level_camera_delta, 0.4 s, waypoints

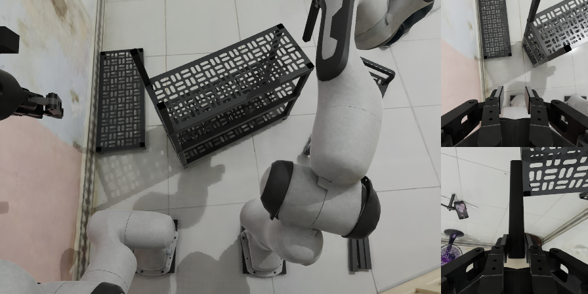R 298 594 680, -29 69 66, -92 -1 -39, 21. L -316 443 232, 0 96 28, 100 0 0, 30. Camera 1190, 1 94 35, 100 -1 0

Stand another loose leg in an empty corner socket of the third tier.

R460485545512494505479 L500500500500500500499
